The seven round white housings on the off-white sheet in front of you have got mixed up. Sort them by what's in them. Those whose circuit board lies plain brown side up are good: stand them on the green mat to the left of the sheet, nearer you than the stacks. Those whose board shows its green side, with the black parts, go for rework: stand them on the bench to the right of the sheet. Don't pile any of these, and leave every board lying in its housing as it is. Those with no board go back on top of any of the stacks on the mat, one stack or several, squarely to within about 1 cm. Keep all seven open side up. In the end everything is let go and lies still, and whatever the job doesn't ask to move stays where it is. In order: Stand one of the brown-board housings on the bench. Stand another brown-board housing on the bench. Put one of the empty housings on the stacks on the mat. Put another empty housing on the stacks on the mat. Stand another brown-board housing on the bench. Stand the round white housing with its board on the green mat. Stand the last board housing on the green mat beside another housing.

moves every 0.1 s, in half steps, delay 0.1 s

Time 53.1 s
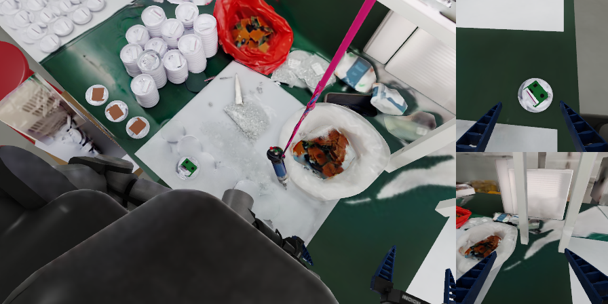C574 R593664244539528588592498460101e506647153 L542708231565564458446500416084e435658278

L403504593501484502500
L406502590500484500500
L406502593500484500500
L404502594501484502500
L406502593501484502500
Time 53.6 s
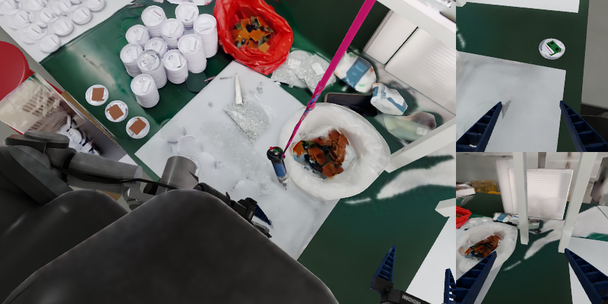C574 R593664244539528588592498460101e506647153 L518707255570563468458500409084e407648288

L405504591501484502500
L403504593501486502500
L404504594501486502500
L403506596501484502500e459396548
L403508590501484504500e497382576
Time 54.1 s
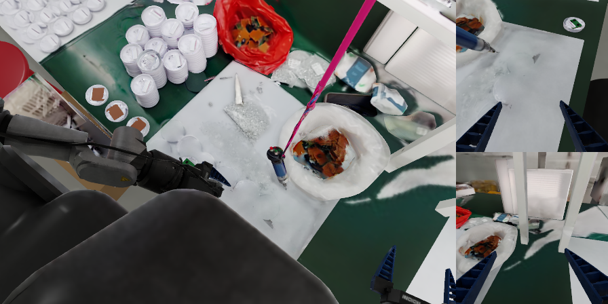C574 R593664244539528588592498460101e506647153 L494707279575563478472500404084e389626299

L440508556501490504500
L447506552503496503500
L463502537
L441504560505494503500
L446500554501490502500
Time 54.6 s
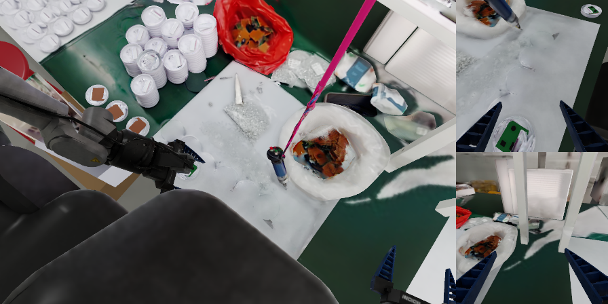C574 R593664244539528588592498460101e506647153 L479707294576564485481500402084e392606313

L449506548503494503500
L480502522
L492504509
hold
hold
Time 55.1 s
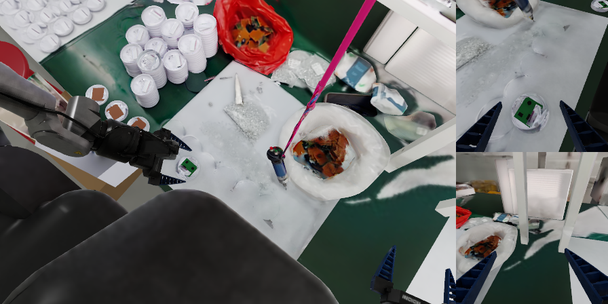C574 R593664244539528588592498460101e506647153 L472708301576564488484500401084e392602314

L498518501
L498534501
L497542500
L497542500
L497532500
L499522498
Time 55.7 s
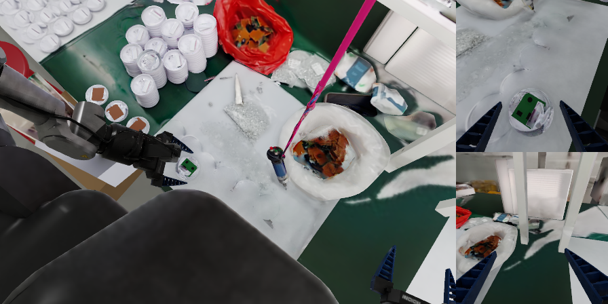C574 R593664244539528588592498460101e506647153 L472716302576564488484501401084e395608315

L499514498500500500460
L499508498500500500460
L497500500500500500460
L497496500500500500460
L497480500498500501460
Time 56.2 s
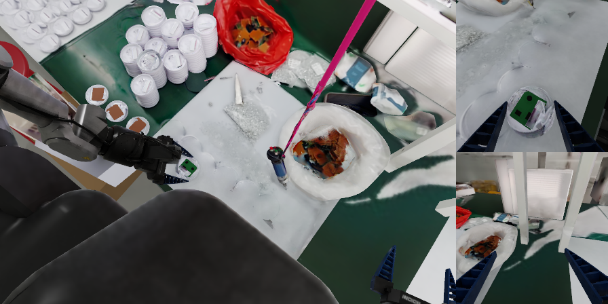C574 R593664244539528588592498460101e506647153 L472718302576564488484501401066e395609314

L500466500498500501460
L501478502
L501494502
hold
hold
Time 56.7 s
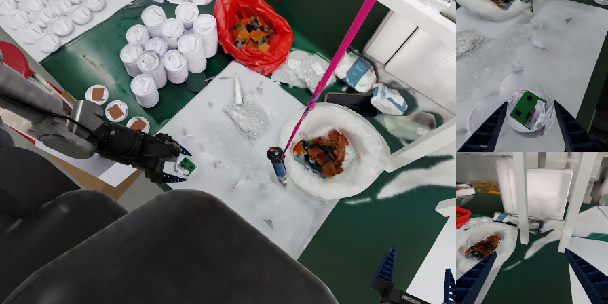C574 R593664244539528588592498460101e506647153 L471713301576564488484500401066e394606314

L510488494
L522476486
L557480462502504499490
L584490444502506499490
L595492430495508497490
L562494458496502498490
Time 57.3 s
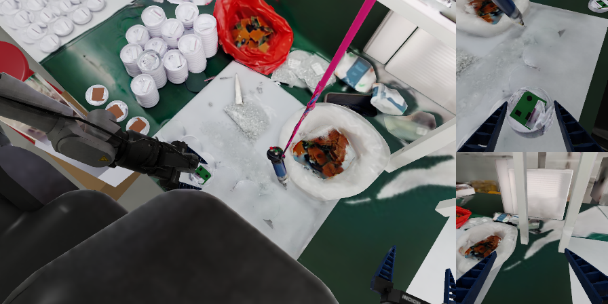C574 R593664244539528588592498460101e506647153 L485710293575565485479501402066e392613309

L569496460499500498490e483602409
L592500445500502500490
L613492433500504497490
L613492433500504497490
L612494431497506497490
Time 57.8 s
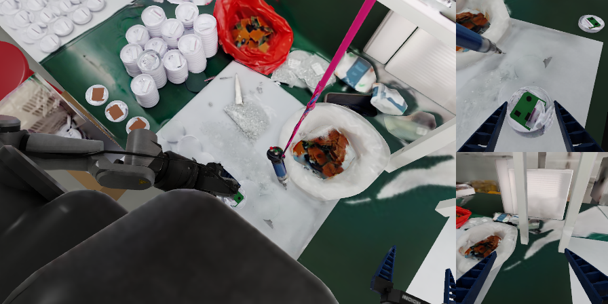C574 R593664244539528588592498460101e506647153 L507710278574565482475501403066e395640290

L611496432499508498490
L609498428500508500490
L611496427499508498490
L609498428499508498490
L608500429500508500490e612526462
